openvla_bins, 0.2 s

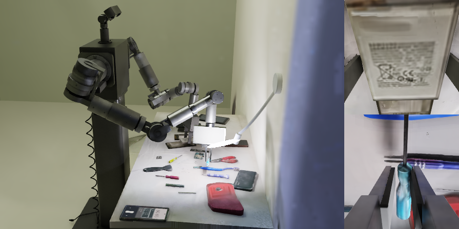R 172 212 1725, -5 99 10, 98 6 -17, 11. L 87 138 2058, -13 94 30, 26 33 -91, 63. Camera 869, 0 -94 -34

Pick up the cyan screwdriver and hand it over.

125 122 141 130 150 135 0 128 128 128 128 128 128 159
